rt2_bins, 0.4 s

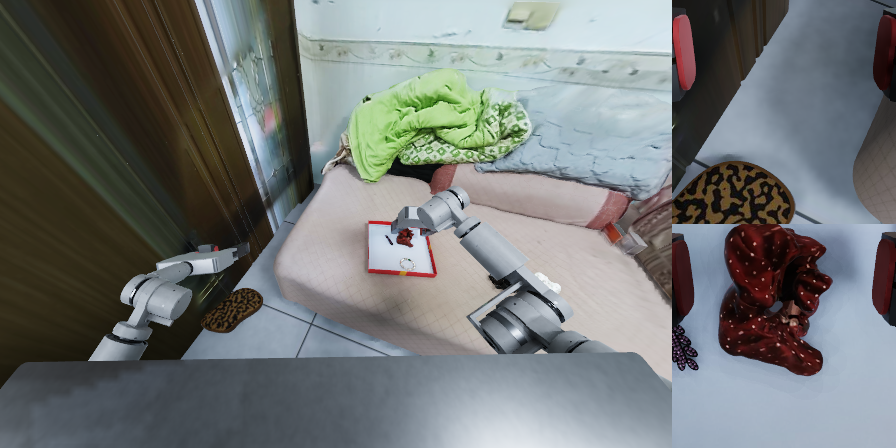R 803 -332 62, 53 -6 -85, -13 -99 -1, 106. L 713 421 63, 76 1 -66, 3 -100 3, 106. Base. Camera 132 1 805, 69 -1 -72, -2 -100 0

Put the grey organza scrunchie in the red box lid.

0 73 81 159 123 133 124 0 128 128 128 128 128 128 0 128 128 128
